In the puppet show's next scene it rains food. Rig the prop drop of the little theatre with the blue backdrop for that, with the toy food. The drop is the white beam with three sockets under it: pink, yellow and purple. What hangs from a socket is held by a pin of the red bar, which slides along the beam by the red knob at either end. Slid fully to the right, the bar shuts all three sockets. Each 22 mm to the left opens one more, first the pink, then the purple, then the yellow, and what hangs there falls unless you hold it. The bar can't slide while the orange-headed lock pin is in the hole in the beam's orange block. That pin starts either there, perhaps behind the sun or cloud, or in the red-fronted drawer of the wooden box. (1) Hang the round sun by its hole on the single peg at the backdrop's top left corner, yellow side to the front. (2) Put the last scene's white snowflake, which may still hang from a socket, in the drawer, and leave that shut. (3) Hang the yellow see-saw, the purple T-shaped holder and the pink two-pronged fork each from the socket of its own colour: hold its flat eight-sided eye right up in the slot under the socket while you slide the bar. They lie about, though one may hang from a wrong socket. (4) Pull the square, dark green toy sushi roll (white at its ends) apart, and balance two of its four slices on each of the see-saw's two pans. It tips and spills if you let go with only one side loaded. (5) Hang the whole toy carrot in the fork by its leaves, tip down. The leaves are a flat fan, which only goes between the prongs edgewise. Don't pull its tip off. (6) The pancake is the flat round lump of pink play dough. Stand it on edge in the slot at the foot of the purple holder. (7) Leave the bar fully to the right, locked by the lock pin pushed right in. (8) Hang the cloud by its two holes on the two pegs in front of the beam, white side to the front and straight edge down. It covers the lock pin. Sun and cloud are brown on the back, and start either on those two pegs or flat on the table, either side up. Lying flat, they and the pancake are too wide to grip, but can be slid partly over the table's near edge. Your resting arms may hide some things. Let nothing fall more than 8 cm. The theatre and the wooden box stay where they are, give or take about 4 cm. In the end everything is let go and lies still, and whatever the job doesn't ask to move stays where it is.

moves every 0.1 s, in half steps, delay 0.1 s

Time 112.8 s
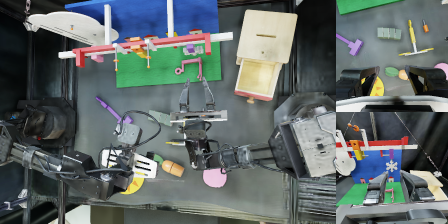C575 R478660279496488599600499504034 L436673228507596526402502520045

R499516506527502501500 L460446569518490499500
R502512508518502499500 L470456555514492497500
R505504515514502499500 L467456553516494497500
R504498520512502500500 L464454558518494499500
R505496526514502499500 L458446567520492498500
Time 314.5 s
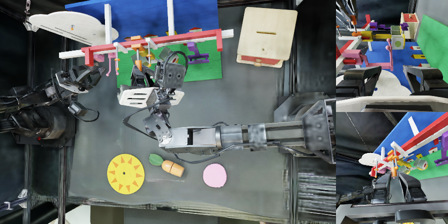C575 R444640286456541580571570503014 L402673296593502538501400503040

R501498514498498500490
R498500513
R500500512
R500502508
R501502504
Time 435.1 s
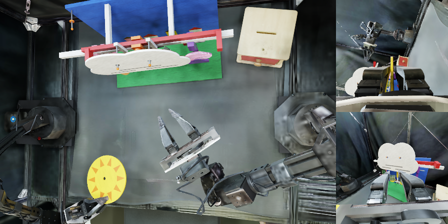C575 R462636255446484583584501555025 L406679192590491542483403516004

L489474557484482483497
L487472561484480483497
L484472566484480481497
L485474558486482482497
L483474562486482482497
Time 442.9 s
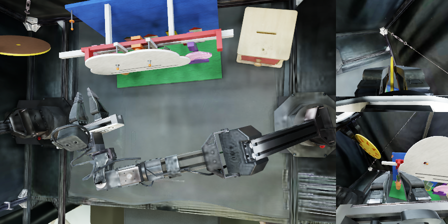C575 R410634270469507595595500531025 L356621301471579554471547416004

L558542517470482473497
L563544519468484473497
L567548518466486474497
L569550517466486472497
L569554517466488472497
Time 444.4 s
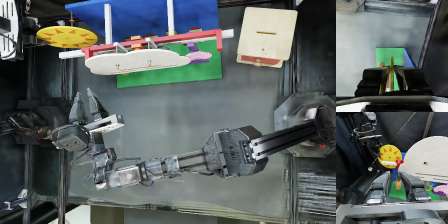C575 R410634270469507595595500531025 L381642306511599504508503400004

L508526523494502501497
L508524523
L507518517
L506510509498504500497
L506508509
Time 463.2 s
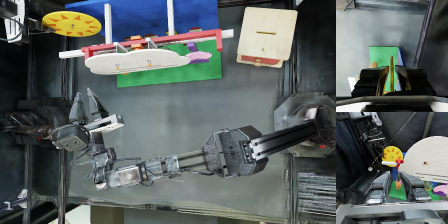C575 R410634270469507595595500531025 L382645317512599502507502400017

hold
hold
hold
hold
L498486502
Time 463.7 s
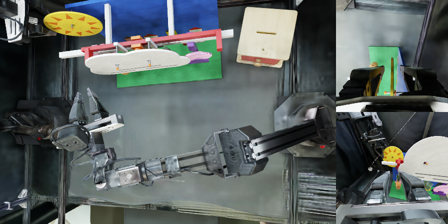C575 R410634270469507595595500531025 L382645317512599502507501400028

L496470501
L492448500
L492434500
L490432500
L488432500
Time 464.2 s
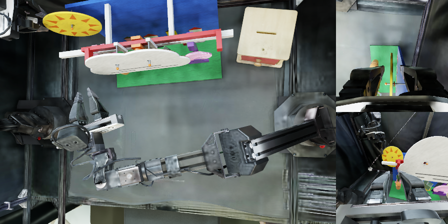C575 R410634270469507595595500531025 L381636317512599502507501400028

L492448500
L494462499
L496482499
L496492499
L498498498
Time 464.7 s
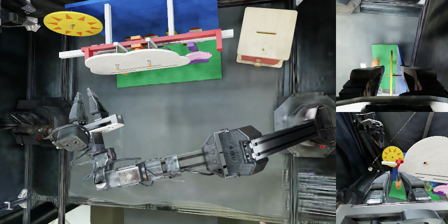C575 R410634270469507595595500531025 L380628317512599502506501400028

hold
hold
hold
hold
hold
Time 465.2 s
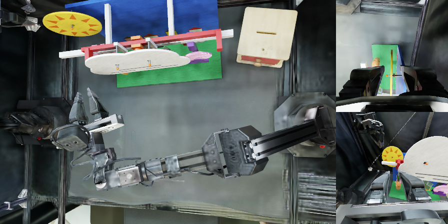C575 R410634270469507595595500531025 L380628317512599502506501400028

hold
hold
hold
hold
hold
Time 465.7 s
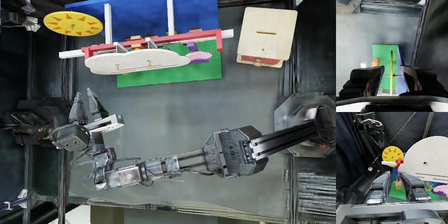C575 R410634270469507595595500531025 L380628317512599502507501400028

hold
hold
hold
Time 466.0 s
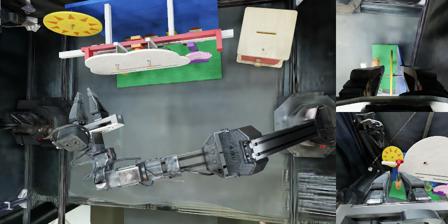C575 R410634270469507595595500531025 L380628317512599502507501400028

hold
hold
hold
hold
hold
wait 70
done
